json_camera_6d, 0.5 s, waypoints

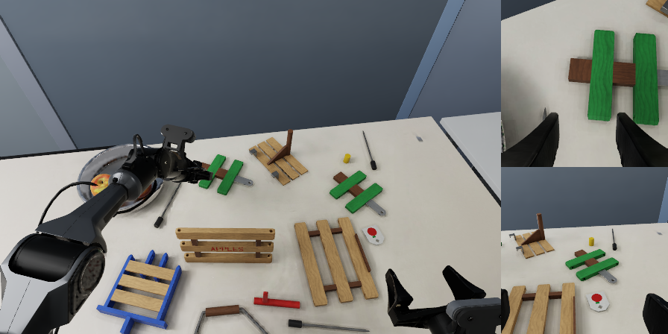R 295 186 568, -11 -63 77, 99 -2 12, 100. L -155 6 847, 20 3 98, 95 22 -20, 44. Camera 746, 0 -65 -76
{"right": {"position": [0.295, 0.186, 0.568], "rotation": [0.066, -0.775, -0.629, 0.992, -0.015, 0.123], "gripper": 0.100}, "left": {"position": [-0.155, 0.006, 0.847], "rotation": [0.224, -0.974, -0.013, 0.953, 0.222, -0.205], "gripper": 0.044}}

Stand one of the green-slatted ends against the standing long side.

{"right": {"position": [0.295, 0.186, 0.568], "rotation": [0.066, -0.775, -0.629, 0.992, -0.015, 0.123], "gripper": 0.100}, "left": {"position": [-0.135, 0.028, 0.907], "rotation": [0.301, -0.952, 0.056, 0.931, 0.281, -0.234], "gripper": 0.043}}
